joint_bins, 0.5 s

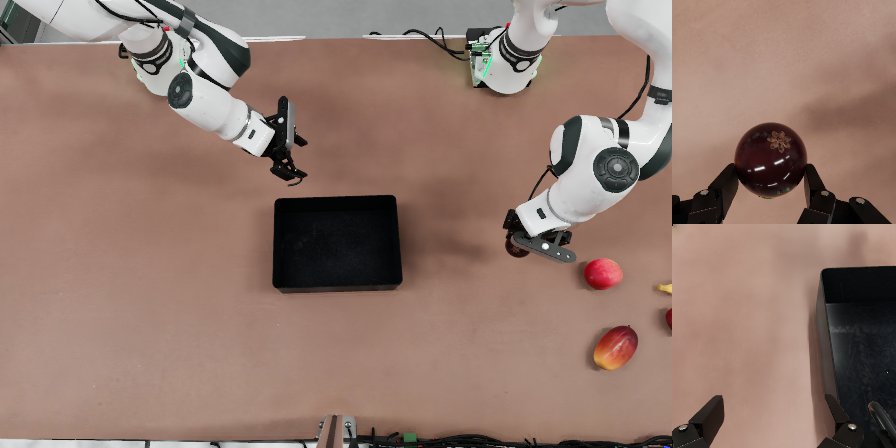R joints -32 29 75 -141 3 171 -59, 364 -71 168, -2 58 -81, 100 3 0, 85. L joints -5 13 -4 -124 3 138 14, 560 453 143, 1 1 -100, -41 -91 -2, 58. Camera 846 30 1064, -33 -2 -94, -1 100 -2

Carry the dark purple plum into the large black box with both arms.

129 125 127 128 128 127 129 242 128 128 128 128 128 128 128 51
